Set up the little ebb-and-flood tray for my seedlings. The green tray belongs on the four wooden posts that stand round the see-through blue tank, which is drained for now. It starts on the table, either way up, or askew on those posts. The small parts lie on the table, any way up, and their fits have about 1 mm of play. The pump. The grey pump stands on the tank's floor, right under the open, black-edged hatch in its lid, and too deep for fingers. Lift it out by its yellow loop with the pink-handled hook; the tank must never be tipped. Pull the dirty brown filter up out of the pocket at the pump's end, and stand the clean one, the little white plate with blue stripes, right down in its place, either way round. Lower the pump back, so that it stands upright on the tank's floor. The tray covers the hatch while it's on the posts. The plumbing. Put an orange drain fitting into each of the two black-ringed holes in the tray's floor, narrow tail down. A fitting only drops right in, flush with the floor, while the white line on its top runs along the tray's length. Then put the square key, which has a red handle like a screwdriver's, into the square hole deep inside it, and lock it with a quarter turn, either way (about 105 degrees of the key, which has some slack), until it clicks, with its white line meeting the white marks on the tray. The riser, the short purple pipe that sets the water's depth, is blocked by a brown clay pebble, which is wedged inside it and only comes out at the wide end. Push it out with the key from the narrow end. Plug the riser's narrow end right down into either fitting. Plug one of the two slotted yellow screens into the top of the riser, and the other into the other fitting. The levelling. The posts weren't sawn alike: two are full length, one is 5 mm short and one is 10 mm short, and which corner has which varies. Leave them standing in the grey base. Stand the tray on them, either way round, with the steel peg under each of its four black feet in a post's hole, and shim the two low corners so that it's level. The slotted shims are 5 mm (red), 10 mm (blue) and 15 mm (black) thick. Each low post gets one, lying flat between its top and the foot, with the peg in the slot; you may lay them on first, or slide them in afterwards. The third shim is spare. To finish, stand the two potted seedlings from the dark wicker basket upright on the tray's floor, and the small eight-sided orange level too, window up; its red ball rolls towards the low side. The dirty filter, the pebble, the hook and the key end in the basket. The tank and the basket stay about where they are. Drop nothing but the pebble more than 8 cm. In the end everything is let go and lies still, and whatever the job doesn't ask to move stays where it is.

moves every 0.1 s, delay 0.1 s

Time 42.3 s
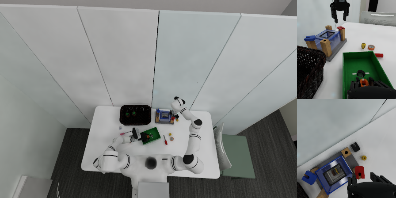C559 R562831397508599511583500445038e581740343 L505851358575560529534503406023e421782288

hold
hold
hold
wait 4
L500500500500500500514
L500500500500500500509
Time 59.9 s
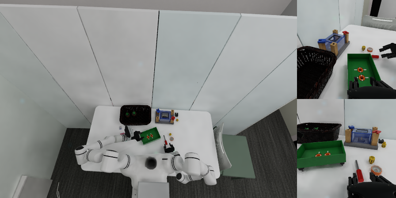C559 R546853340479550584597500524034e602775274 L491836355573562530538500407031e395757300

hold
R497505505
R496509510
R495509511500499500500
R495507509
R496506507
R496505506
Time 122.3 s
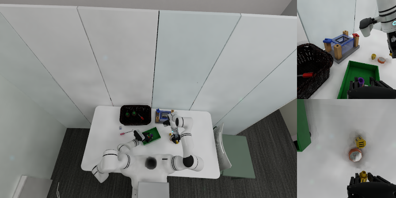C559 R569855344522590462588498548022e558737347 L508840357562560550563500422029e421781276

R498508493496500499490
R499507494497499499490
R500507496
R500507499
R501507501
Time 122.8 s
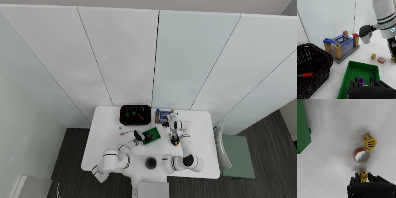C559 R568859341523588458588500548022e557745344 L508840357562560550563500422029e421781276

R501504501500500500514
R501502501500500500510
R500501501500500500508
hold
hold
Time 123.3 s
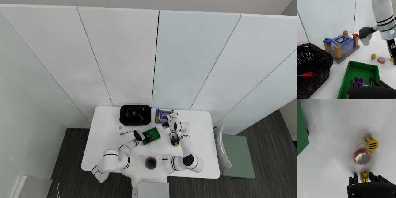C559 R568860341523587457588500548031e557748343 L508840357562560550563500422029e420781275

hold
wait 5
R499489503 L490497489
R498478505 L481495477
R497479509 L480499479
R497482509505501502507 L479500479
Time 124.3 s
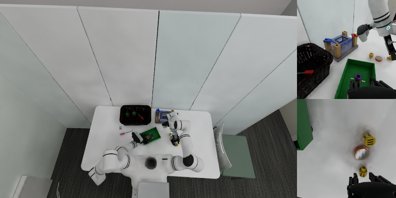C559 R568855341524587457588500548031e557742345 L503838352563560550563500422029e416778271

R497482505507501504507 L478496476
R499483508507500504505 L481499479
R500492508510500506500 L480498479
R501500501513500507500 L478495475
R502500502511501506500 L480499479
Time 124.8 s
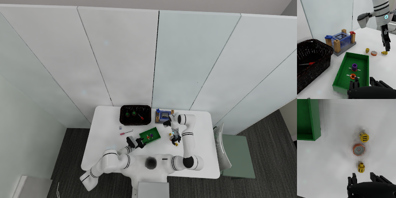C559 R567850341517593468588501548037e561726348 L494836342563559550563500422029e408769265

R500499504512500507500 L490501491
R501501502515500509500 L498500498
R502501498516500510500
R501501501517501510500
R500501500516501510500
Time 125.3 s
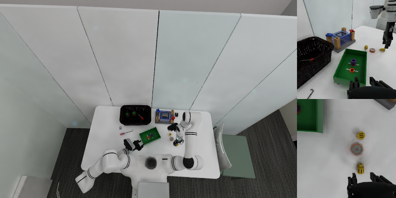C559 R569851340504600492588500548037e566716347 L490836339562560550563500422029e404763262

R499501499516500510500
R500502496516500510500
R500503493515501510500
R502503493515502510500
R502503493515501510500
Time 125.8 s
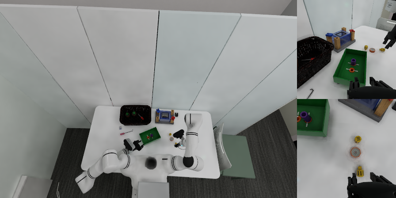C559 R570852340487597522587500549037e572725346 L490836338562560550563500422029e404763262

R503504491514502510500
R503504491514502510500
R504503492515502510500
R504503491515502510500
R504504490515501510500
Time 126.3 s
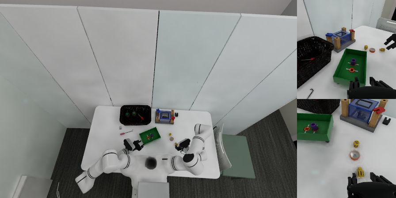C559 R571853338472583549587500549037e592747336 L490836338562560550563500422029e404763262

R504503490514501510500
R503503490514501510500
R503503491515501509500
R502503490514501509500
R501502491512501509500
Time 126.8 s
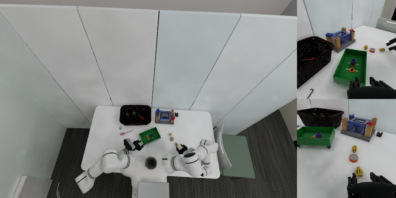C559 R573854336461560570587499549037e602765314 L490836338562560550563500422029e404763262

R500501493509501506500
R500501493509501506500
R501501494511501508500
R501502493509501506500
R499502493504500503500
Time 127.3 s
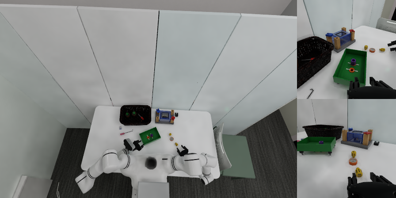C559 R574854334456540580587500549037e601775295 L490836338562560550563500422029e404763262

R499501497
hold
hold
hold
Re510493493
Re519487483
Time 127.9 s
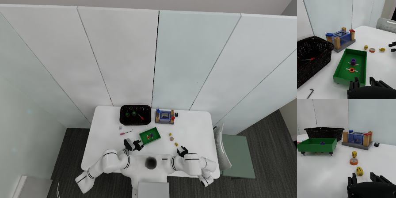C559 R573855333455537581587500548037e600777289 L490836338562560550563500422029e404763262

R502501497e521484475
R503502496e517485471
R507506492498499497500
R512510489496500495500
R513510493497501495500
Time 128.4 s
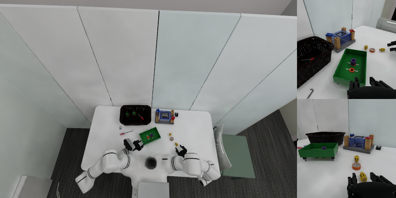C559 R571853334454534582587502549037e605773281 L490836338562560550563500422029e404763262

R508505497499500497500
R504503498
hold
hold
hold
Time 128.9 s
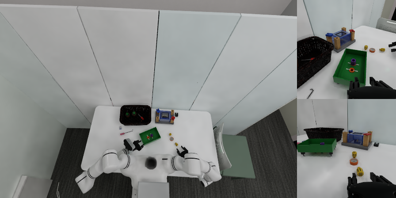C559 R573855333455537581588501548037e606772279 L490836338562560550563500422029e404763262

hold
hold
hold
R497504506
R495507510
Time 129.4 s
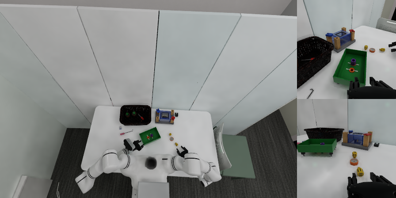C559 R573855333455537581588500548037e606772279 L490836338562560550563500422029e404763262

R492506512
R493505511
R494504509
R495503508
R495503507
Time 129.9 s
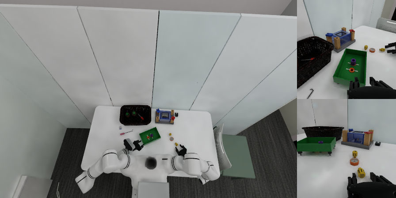C559 R571858337455538581588500548037e604775281 L490836338562560550563500422029e404763262

R497502506
R496502506
R496503507
R496502506
R497500503500500500462
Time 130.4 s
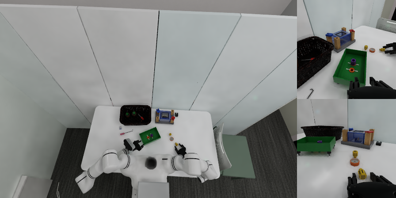C559 R570859339455538581588500548037e602776282 L490836338562560550563500422029e404763262

R499500502500500500462
R500500502500500500475
R500499502500500500481
R499499501500500500481
R501500501500500499481
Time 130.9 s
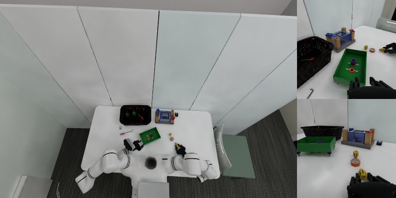C559 R569859340455538581588501548020e602776282 L490836338562560550563500422029e404763262

hold
hold
hold
hold
R497486500498500501490
R494472501496501503490
